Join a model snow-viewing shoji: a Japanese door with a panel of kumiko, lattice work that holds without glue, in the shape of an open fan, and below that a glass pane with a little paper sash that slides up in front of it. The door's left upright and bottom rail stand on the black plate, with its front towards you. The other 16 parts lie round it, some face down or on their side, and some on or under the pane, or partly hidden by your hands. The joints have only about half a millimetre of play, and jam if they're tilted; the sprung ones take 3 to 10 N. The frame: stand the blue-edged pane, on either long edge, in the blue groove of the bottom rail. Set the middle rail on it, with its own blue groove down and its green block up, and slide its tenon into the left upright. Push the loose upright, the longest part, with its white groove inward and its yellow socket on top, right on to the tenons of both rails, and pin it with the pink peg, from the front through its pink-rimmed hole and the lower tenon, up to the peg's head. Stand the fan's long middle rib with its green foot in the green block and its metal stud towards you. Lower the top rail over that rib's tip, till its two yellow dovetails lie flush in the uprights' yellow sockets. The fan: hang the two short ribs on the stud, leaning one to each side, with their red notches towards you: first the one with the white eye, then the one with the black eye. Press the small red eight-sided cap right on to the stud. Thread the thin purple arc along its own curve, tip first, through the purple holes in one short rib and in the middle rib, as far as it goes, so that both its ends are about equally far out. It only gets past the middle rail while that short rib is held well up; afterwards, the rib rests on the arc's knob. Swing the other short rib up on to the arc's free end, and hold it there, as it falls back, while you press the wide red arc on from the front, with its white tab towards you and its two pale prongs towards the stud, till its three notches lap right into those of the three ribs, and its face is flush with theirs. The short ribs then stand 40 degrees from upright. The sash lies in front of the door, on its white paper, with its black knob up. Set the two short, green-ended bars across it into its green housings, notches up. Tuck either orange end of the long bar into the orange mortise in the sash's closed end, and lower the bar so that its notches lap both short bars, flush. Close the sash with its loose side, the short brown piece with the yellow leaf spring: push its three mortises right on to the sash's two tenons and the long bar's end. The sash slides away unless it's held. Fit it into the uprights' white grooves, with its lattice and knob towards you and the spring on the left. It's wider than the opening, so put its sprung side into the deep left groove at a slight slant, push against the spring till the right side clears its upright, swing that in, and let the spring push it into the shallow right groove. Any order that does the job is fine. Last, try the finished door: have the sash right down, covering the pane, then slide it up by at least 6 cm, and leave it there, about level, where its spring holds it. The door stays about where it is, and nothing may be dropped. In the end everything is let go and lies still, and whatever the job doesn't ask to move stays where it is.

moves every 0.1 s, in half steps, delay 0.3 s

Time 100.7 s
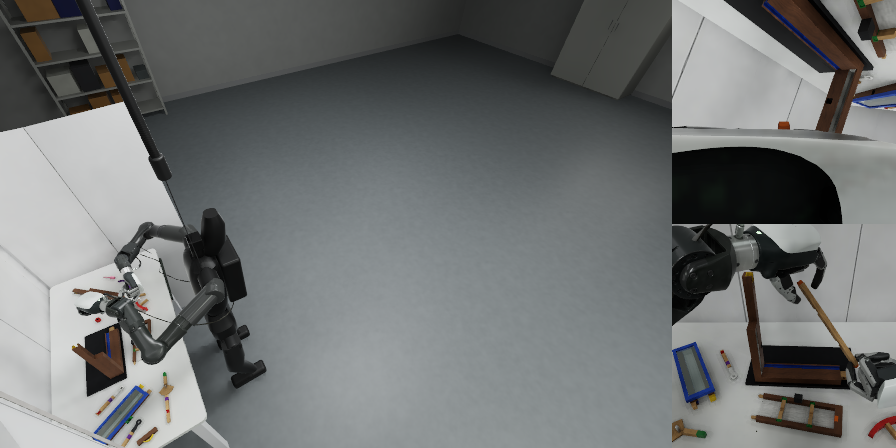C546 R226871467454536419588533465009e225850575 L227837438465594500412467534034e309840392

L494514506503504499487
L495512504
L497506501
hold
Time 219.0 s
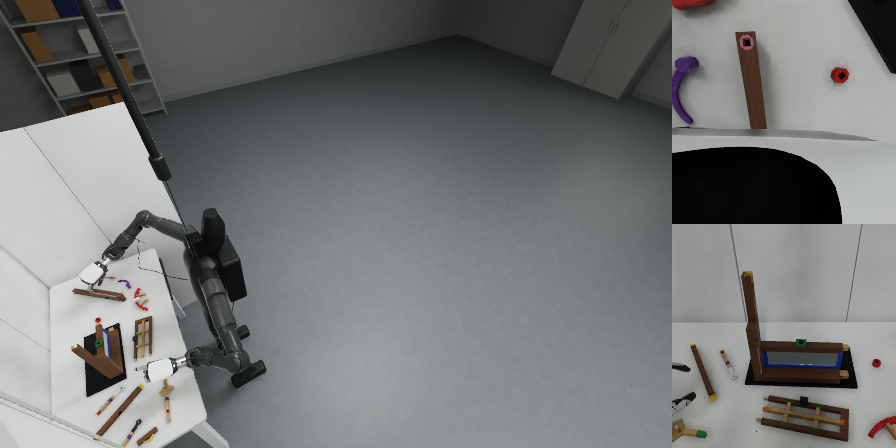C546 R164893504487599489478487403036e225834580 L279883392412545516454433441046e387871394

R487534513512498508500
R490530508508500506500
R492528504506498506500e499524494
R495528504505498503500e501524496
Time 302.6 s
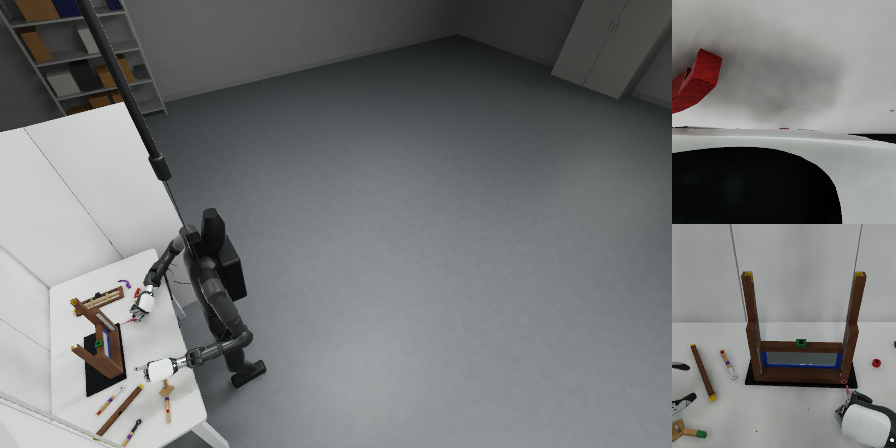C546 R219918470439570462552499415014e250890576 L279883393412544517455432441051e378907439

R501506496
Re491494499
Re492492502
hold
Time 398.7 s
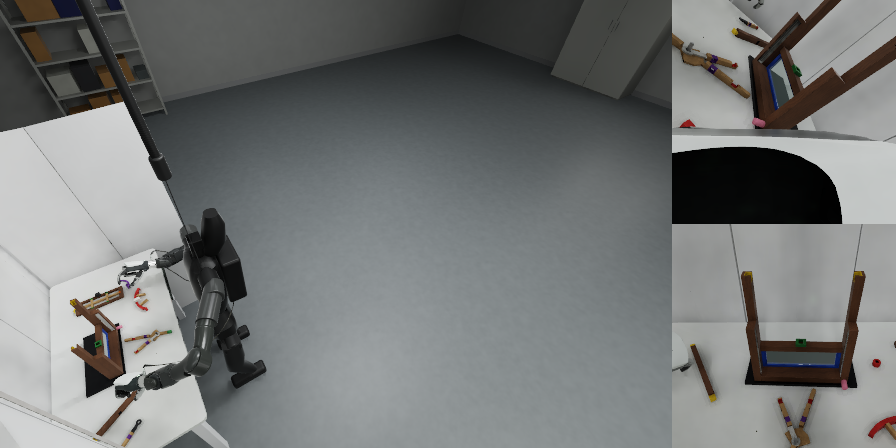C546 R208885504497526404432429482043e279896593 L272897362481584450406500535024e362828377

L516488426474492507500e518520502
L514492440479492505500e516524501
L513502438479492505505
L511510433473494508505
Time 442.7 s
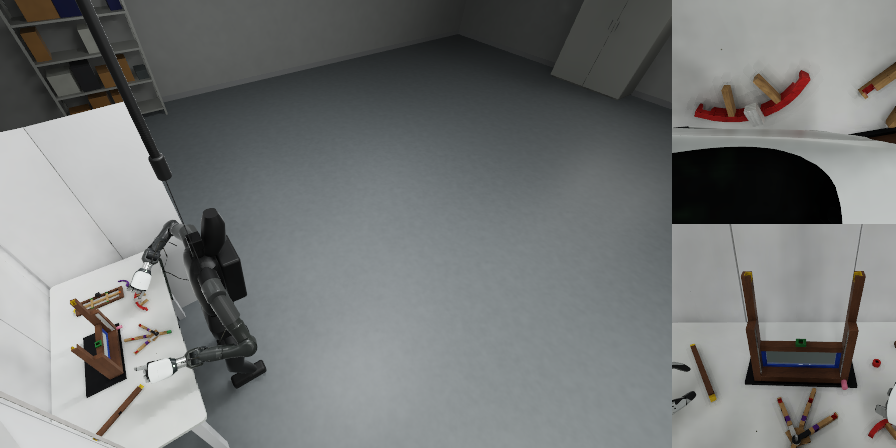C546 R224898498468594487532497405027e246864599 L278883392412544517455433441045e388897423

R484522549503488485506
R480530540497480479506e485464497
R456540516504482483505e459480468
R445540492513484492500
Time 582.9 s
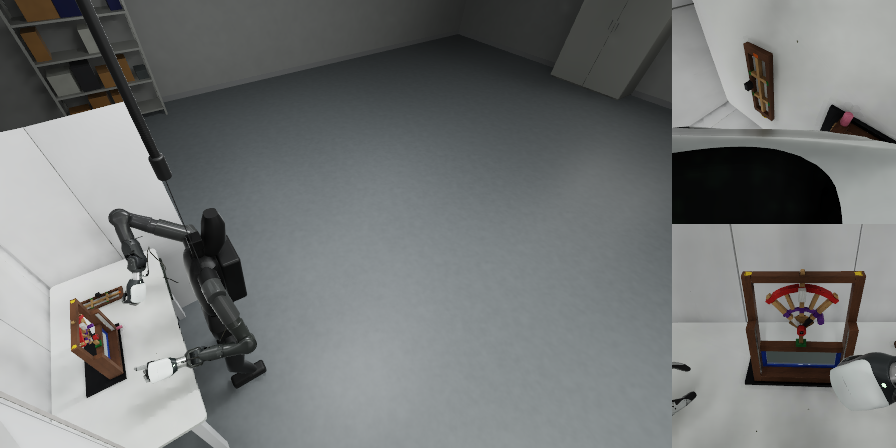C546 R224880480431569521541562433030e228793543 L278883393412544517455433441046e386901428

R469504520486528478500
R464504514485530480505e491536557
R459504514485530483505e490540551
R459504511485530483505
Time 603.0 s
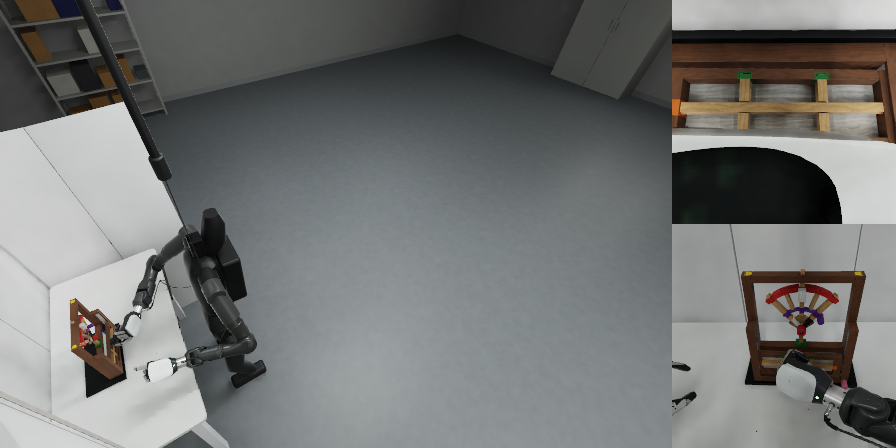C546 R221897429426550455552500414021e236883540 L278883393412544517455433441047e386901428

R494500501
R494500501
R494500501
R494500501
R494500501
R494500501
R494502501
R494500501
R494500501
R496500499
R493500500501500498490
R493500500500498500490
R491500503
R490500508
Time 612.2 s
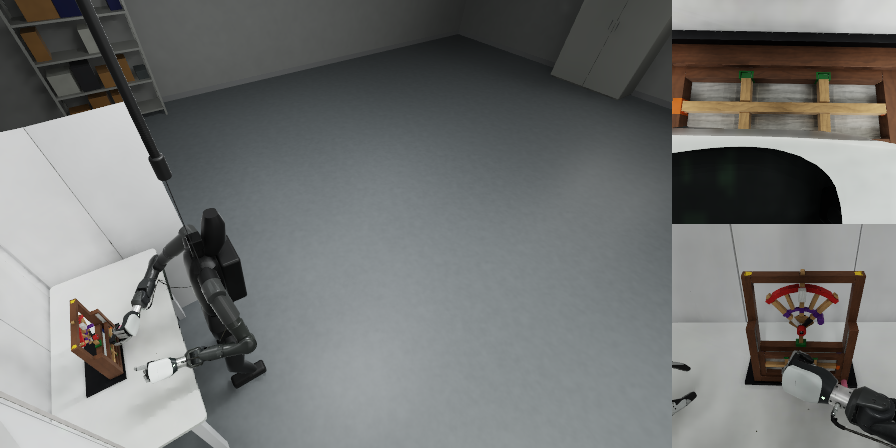C546 R218899431426550455552500414021e237885542 L278883393412544517455433441047e386901428

R502468501
R500450500493498500490
R500430500493498500490
R500412500491498503490
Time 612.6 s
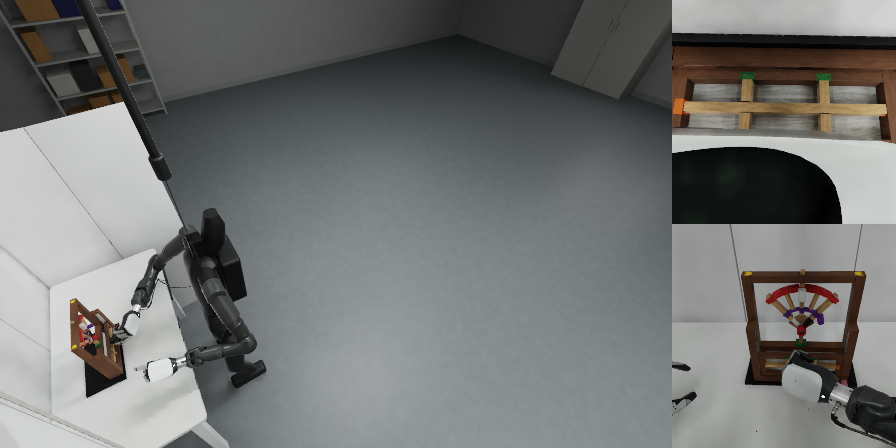C546 R219899432427552457551501414021e237884542 L278883393412544517455433441047e386901428

R499396497487498505490
R499386494485498504490
R498386492485498504490
R500422493488498504490
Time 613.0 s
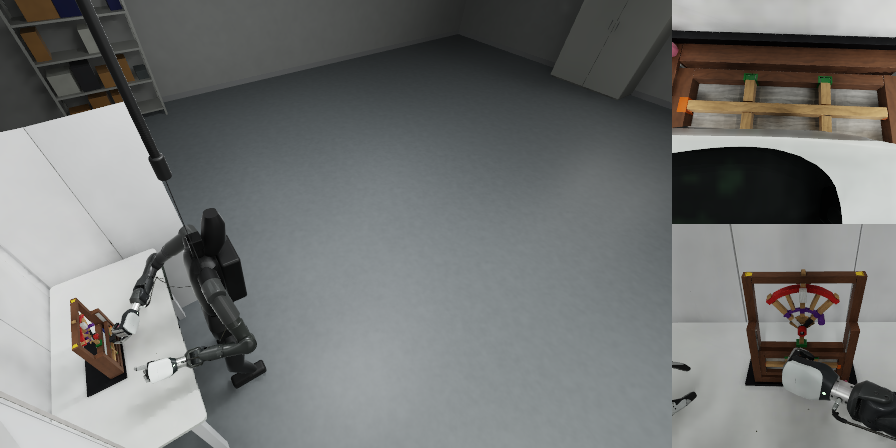C546 R219895433428555459551503414022e234881543 L278883393412544517455433441047e386901428

R502450494491498503490
R501464496492498502490
R502466494492498502490
R502466494492498502490
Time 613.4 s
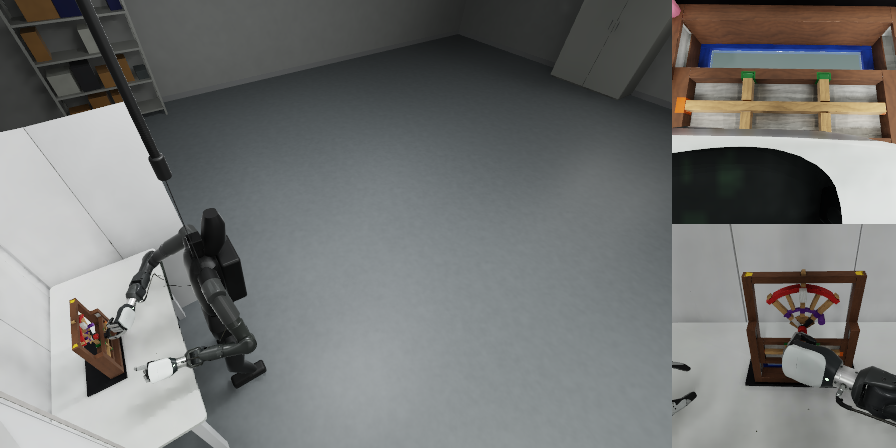C546 R219885432427553457552501414021e232877543 L278883393412544517455433441047e386901428

R501466496492498502490
R501470496493500503490
R501480496
R501488496
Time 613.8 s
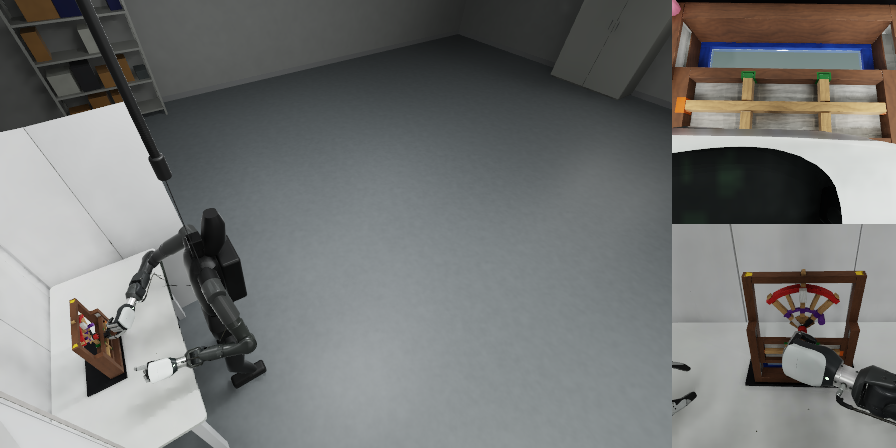C546 R219883432427553456552500414021e231877543 L278883393412544517455433441047e386901428

R499492497
R499492497
R499492497
R499492497
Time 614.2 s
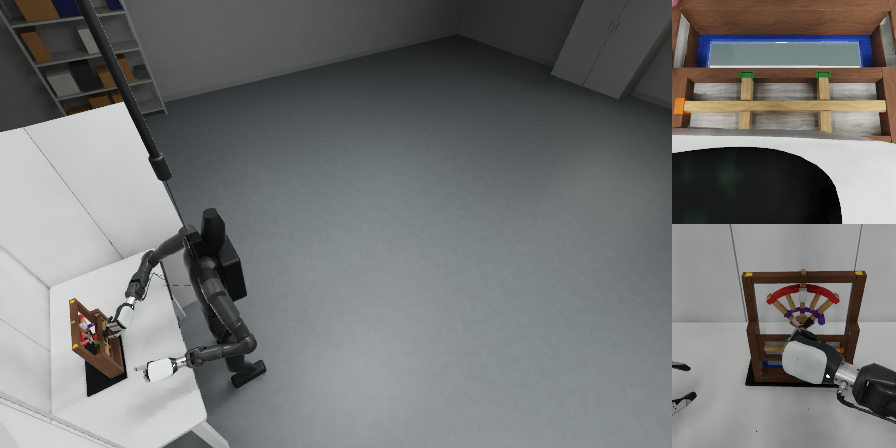C546 R219881432427552455552499414021e231876543 L278883393412544517455433441047e386901428

R499494497
R499494497
R499494497
R499494497
R499494497
R499494497
R499494497
R499494497497500501514
R499494497497500501505
R499494497
hold
R502510501
R502510501
R504516505506500499516
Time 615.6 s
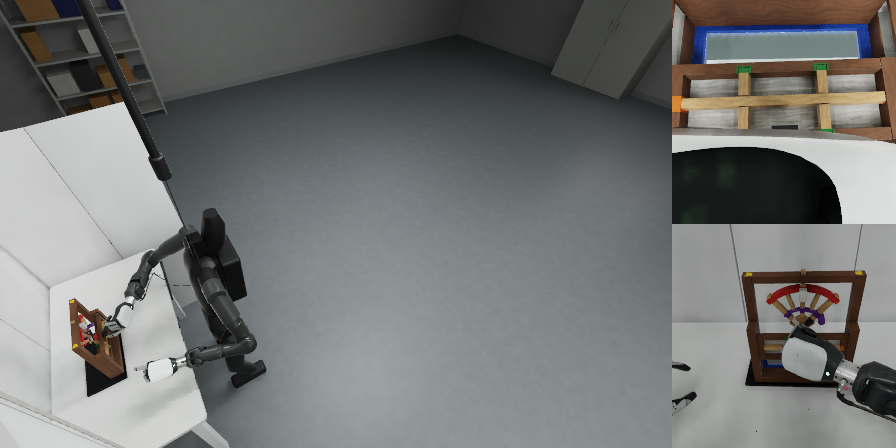C546 R218879432427550454552497414022e231876542 L278883393412544517455433441047e386901428

R504520508506500499516
R504524508507500497510
R503536509509500497505
R510530514509500497500
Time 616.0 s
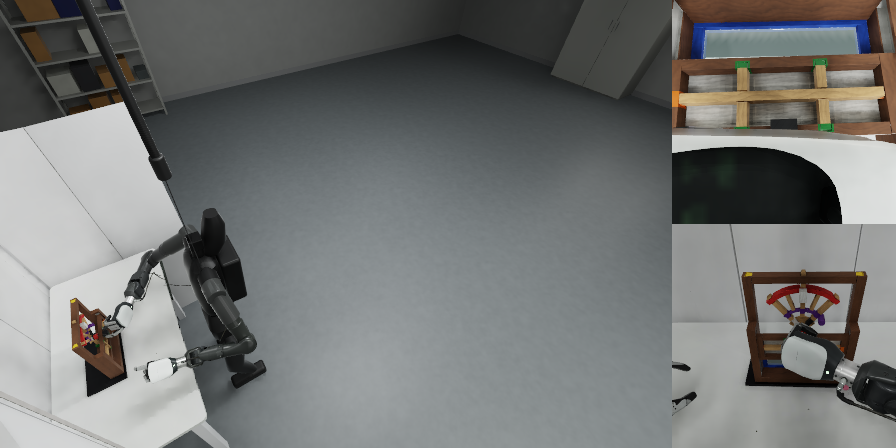C546 R218876431426549453552496415030e231876542 L278883393412544517455433441047e386901428

R519524518509500497500
R534514528509500497500
R543508534509500497500
R531516526507498497500e492488519
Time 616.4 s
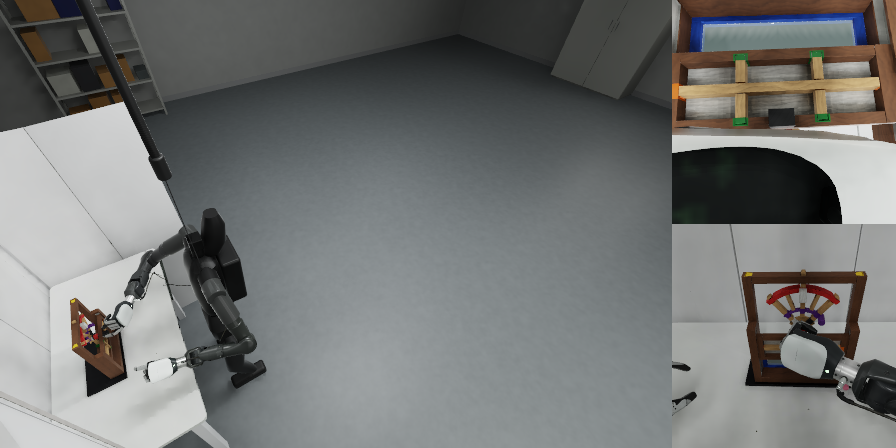C546 R220875432426548453552496415031e231876543 L278883393412544517455433441047e386901428

R516528516509498497500e493490514
R502540511511500498500
R500536507509500497500
R502538508511500498500
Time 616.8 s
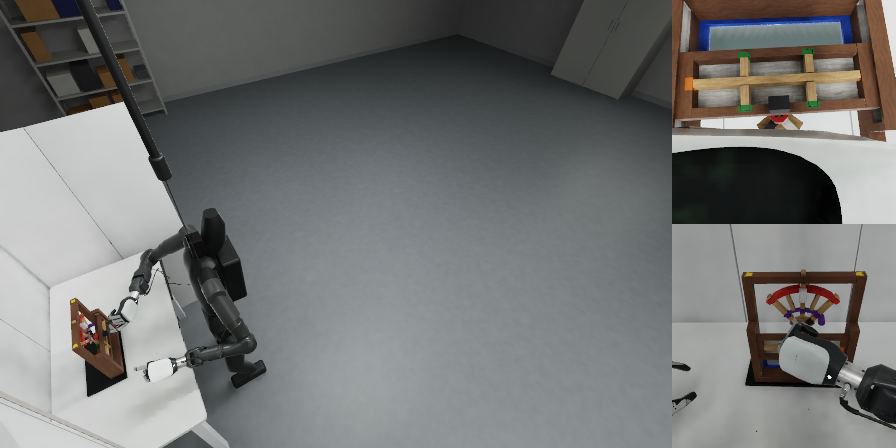C546 R225871435426548452552495415031e230875544 L278883393412544517455433441047e386901428

R502536508511500498500
R503528507507500497500
R499516504
R501512503
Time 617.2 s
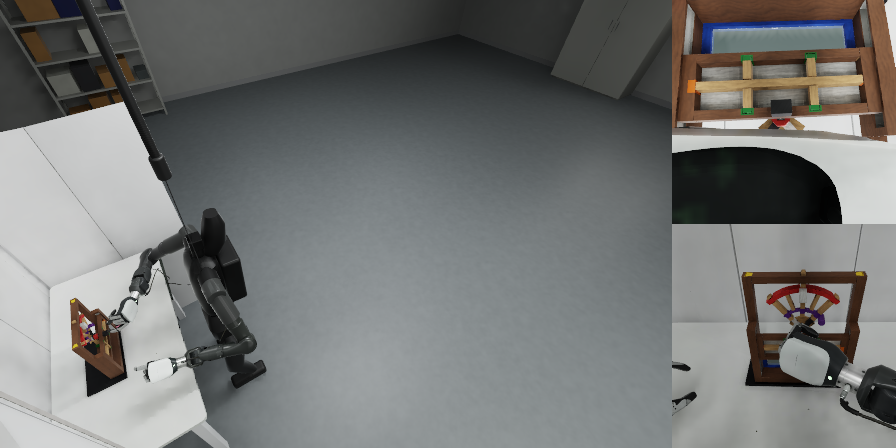C546 R226873435427549453552497415031e229874545 L278883393412544517455433441047e386901428

R499506502
hold
hold
R514502514501498488505
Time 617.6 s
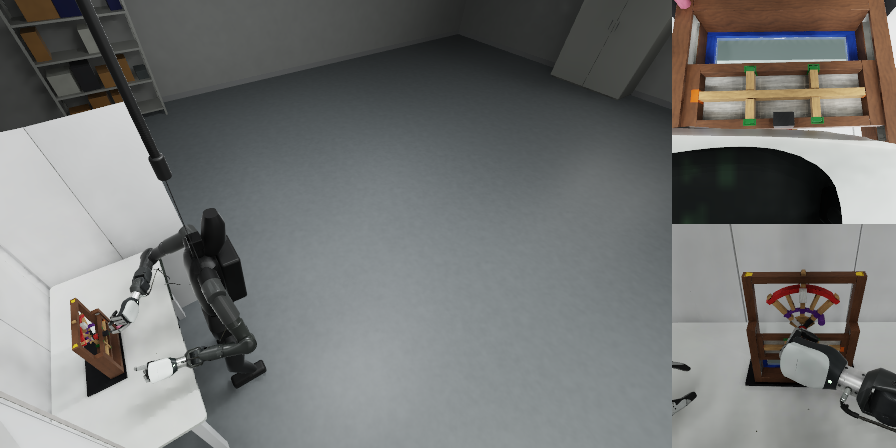C546 R226875436427550454552498415031e230874546 L278883393412544517455433441047e386901428

R531502528498498477505
R534504532494498469506
R529510529492496466506
R519514525493498464506e510514531
R515514524493498464505e511514529
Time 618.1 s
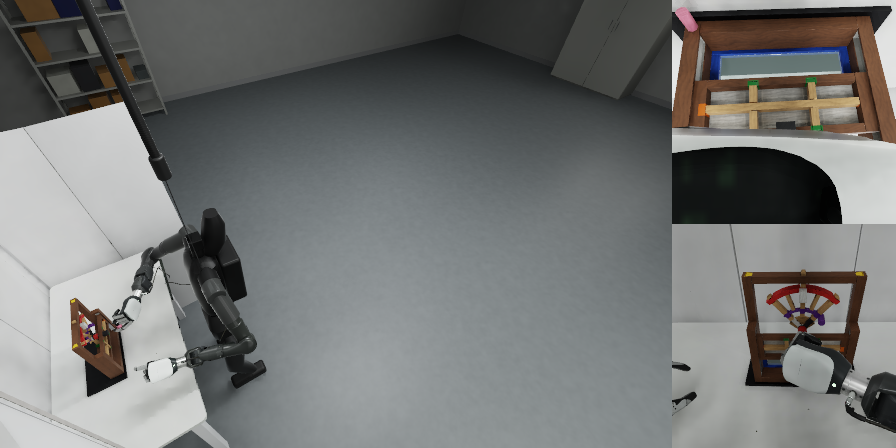C546 R230877440435560453553491416032e231876549 L278883393412544517455433441047e386901428

R512510522492498466506
R510510524492500466506
R505508525489502466506
R505504525487502465505
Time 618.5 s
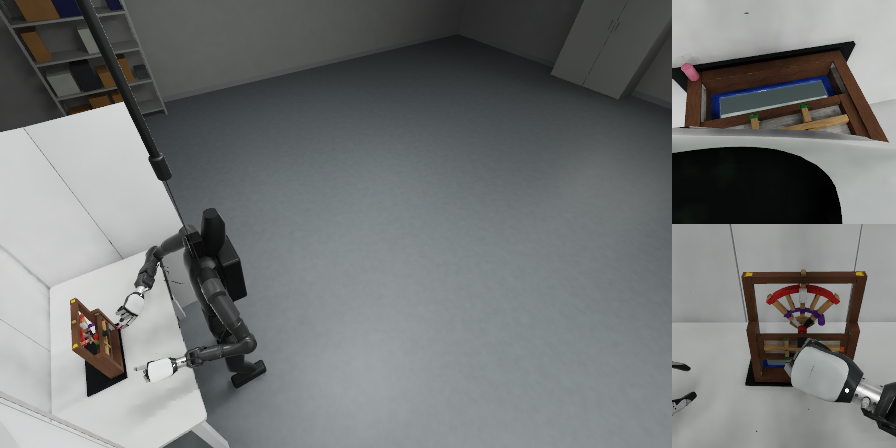C546 R234880444453572449550474417035e233879554 L278883393412544517455433441047e386901428

R501504527487502465506
R499502526487504465505
R494502527486506467505
R493500529486506467505
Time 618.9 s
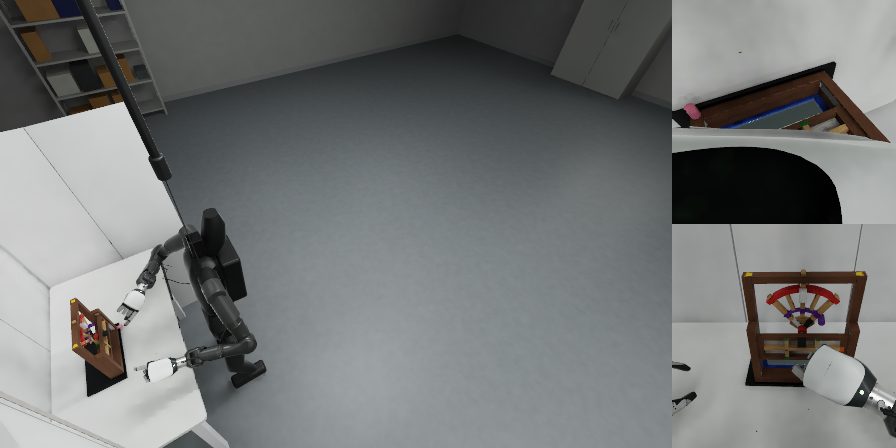C546 R236882449472578444541457420037e237883560 L278883393412544517455433441047e386901428

R489498531486506467506
R483498532485508468505
R480496533482510469506e542530531
R478498536482510469505e548532530
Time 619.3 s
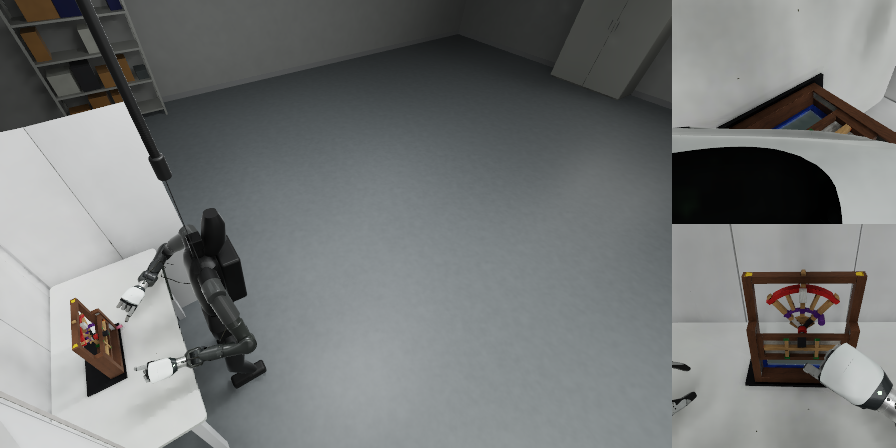C546 R235882454490578438526442423039e242887566 L278883393412544517455433441047e386901428

R477498538482512469505
R476500539482512469505
R475498541482514469506
R470500545482516469505
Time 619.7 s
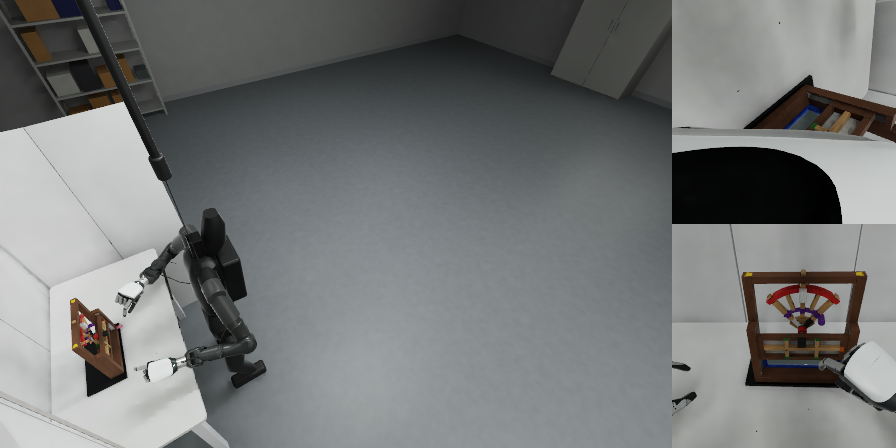C546 R231882461502571430507430429041e249891572 L278883393412544517455433441047e386901428

R466500550481516471505e551524525
R465500551482516473500e555526522
R463502555482518473500
R462504556482520473500
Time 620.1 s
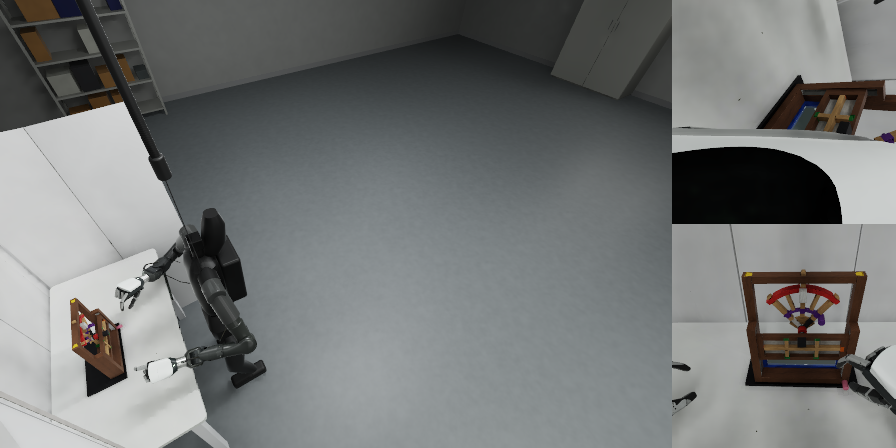C546 R226881469510560421485422439042e256894578 L278883393412544517455433441047e386901428

R461506561482520473500
R462508564482522473500
R461508568483522474500e558518518
R463508569482522476500e559518513
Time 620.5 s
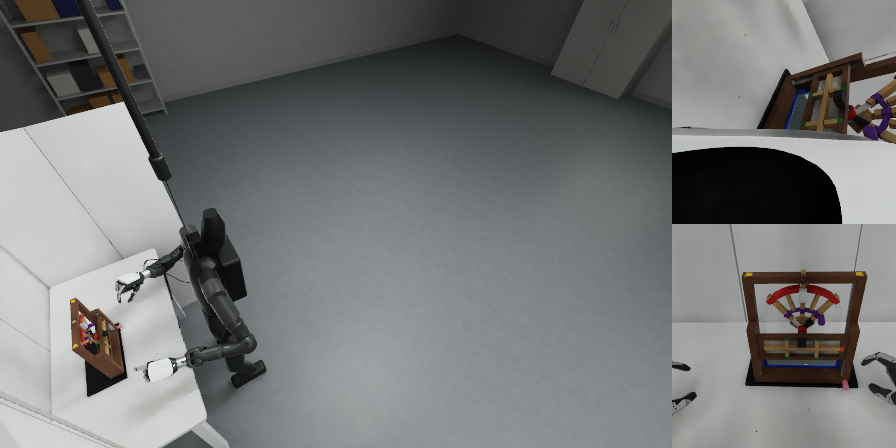C546 R220881479511548413464420452043e266897582 L278883393412544517455433441047e386901428

R478506548488516485500
R482508541492514487500
R482504541489512488500
R480502544489514488500
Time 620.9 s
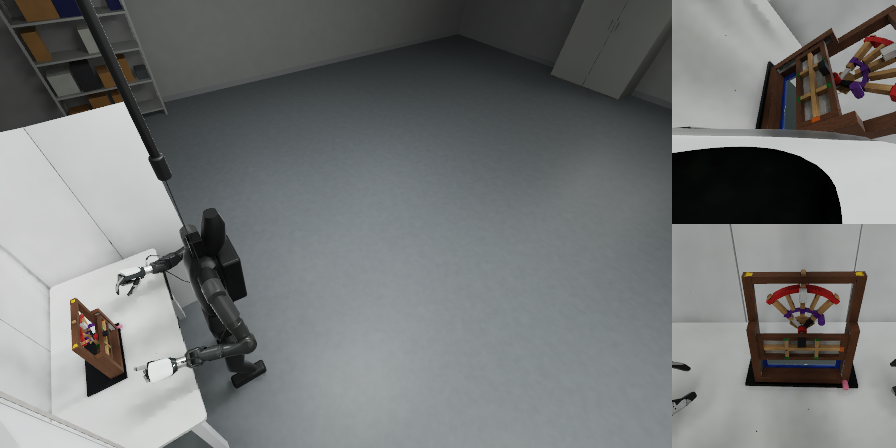C546 R213883491506538408446423465043e274899586 L278883393412544517455433441047e386901428

R485502536492512490500
R488502528493508493500e528510495
R492500523493506496500e526512493
R492500519494506494500
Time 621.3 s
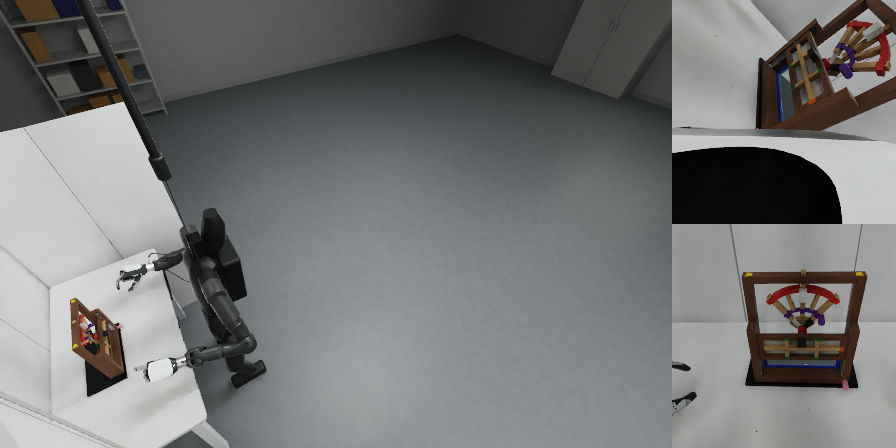C546 R210884498502532405438426474043e279900588 L278883393412544517455433441047e386901428

R493502517496506495500
R494500516496506495500
R494500516496506495500
R494500516495506497500
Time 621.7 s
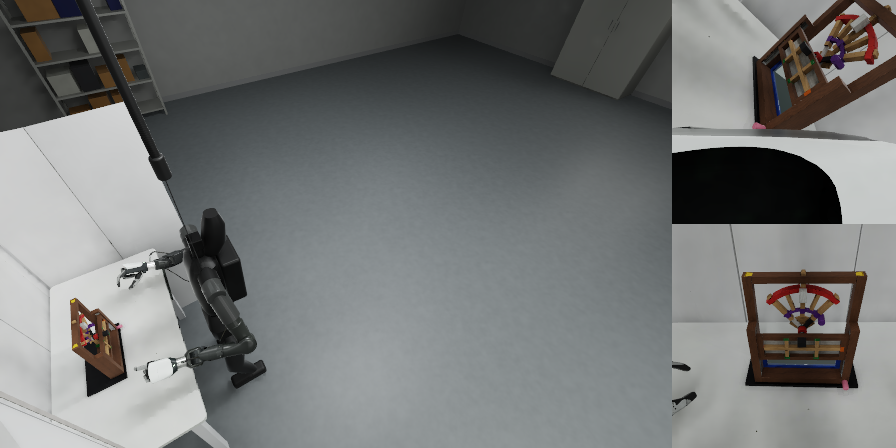C546 R209885501500529404435428478043e282901588 L278883393412544517455433441048e386901428

R497498512
R498498506
R498498503e508508491
R499496502e507508490
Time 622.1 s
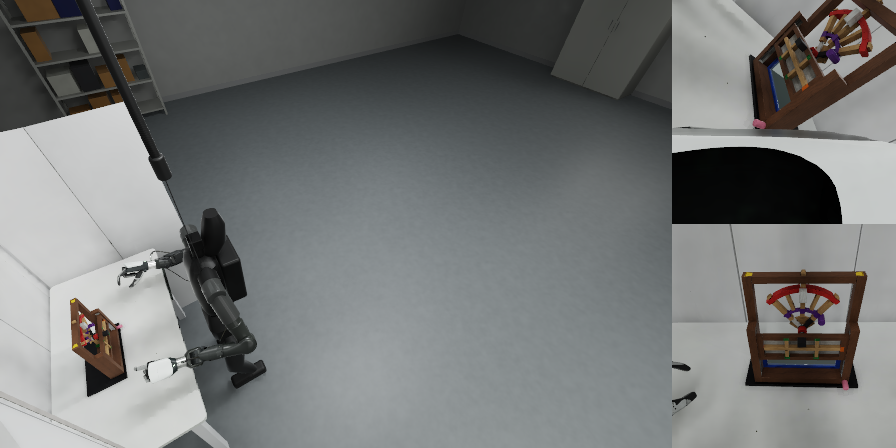C546 R208885504498527404432429482043e284901588 L278883393412544517455433441048e386901428

hold
hold
hold
hold
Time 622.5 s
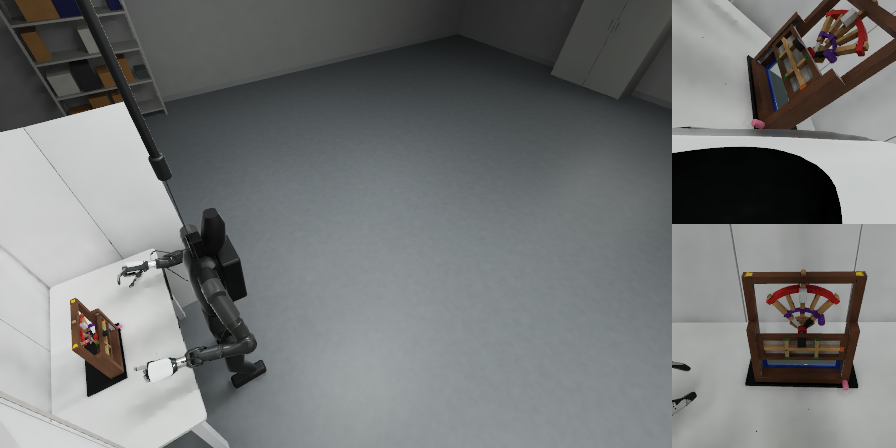C546 R208885504497526404432429483043e285902587 L278883393412544517455433441048e386901428

hold
hold
hold
hold
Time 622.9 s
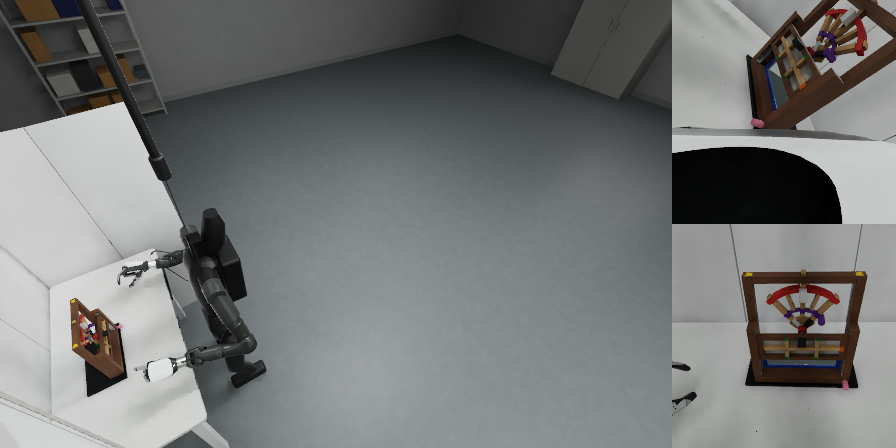C546 R208885504497526404432429483043e285902587 L278883393412544517455433441048e386901428

hold
hold
hold
hold
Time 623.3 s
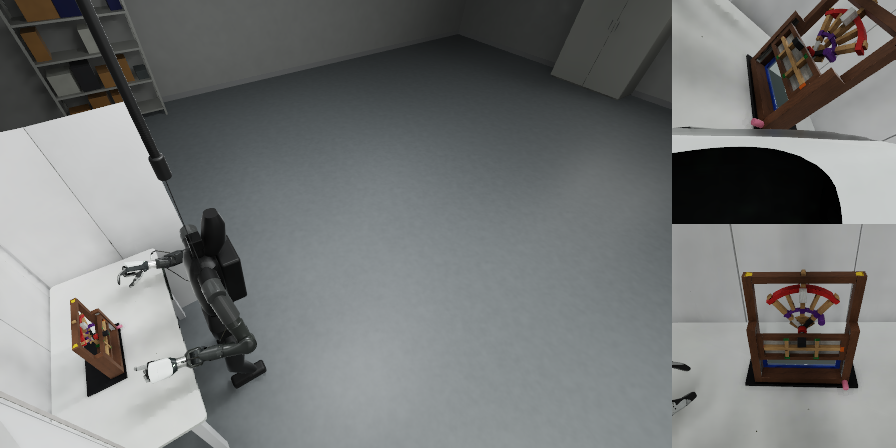C546 R208885504497526404432429483043e285902587 L278883393412544517455433441048e386901428

hold
hold
hold
hold
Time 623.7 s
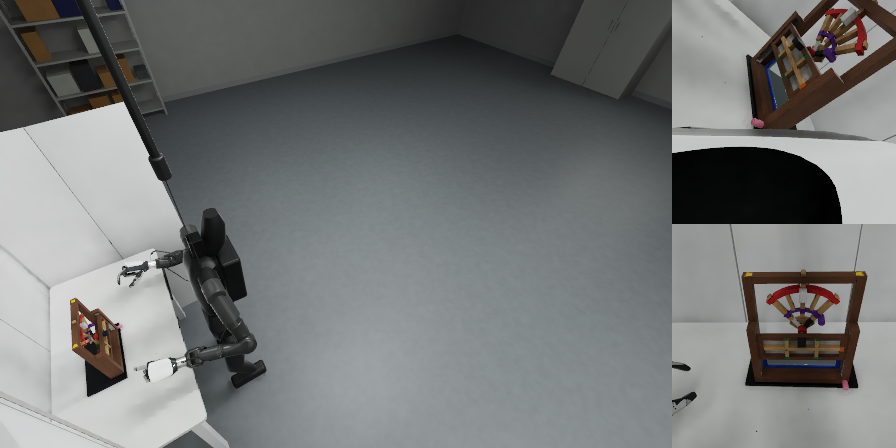C546 R208885504497526404432429483043e285902587 L278883393412544517455433441048e386901428

done
